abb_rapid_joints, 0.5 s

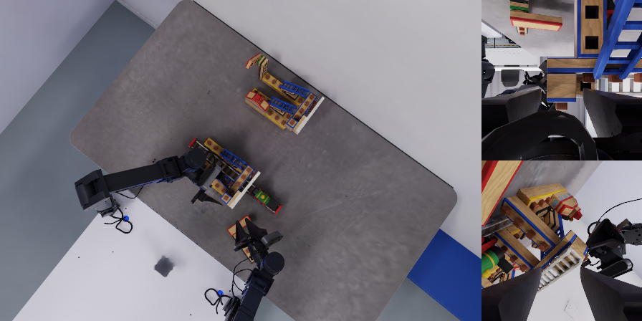R joints 3 71 19 29 -60 26, 264 -135 152, 40 90 -19, -56 40 72, 45. L joints -32 99 60 2 54 33, 297 -32 170, -2 -94 -35, 100 -2 0, 48. Camera 296 -116 1526, 10 9 -99, 61 -79 -1
T_ROB_R: MoveAbsJ [2.8,70.6,19.0,28.9,-59.8,25.7], vmax, fine, tool0;
T_ROB_R: g_MoveTo 44.7;
T_ROB_L: MoveAbsJ [-32.1,99.2,59.9,2.3,54.1,32.7], vmax, fine, tool0;
T_ROB_L: g_MoveTo 48.2;

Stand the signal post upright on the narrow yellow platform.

T_ROB_R: MoveAbsJ [2.9,78.9,36.1,0.4,-58.4,-11.8], vmax, fine, tool0;
T_ROB_R: g_MoveTo 44.8;
T_ROB_L: MoveAbsJ [-31.2,97.8,60.1,-0.3,54.9,33.7], vmax, fine, tool0;
T_ROB_L: g_MoveTo 48.7;
